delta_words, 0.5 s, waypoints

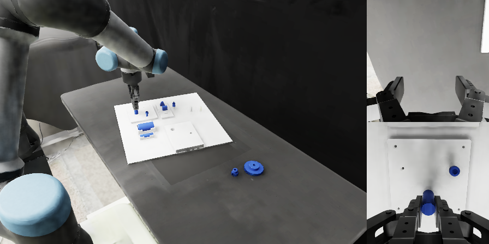R -195 600 980, 0 100 0, 31 0 -95, 14. L -350 491 1168, 1 100 0, 31 0 -95, 60. Camera 660, 0 57 82, 100 0 0

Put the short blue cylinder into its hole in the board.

R down 4 near 1 close 14 L right 0 close 1
